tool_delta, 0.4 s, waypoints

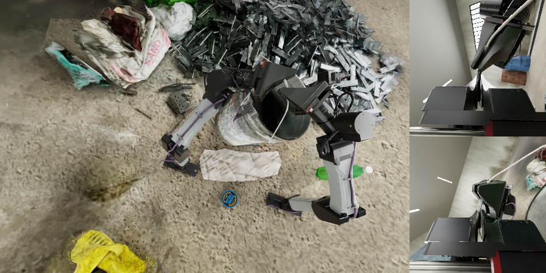R 233 433 250, -73 -31 60, -12 93 34, 6. L 247 418 292, 86 -34 -39, 42 90 13, 4. Camera 1058, 2 97 26, 100 -2 0

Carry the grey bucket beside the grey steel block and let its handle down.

R501497500501500500494 L500500500500500500579
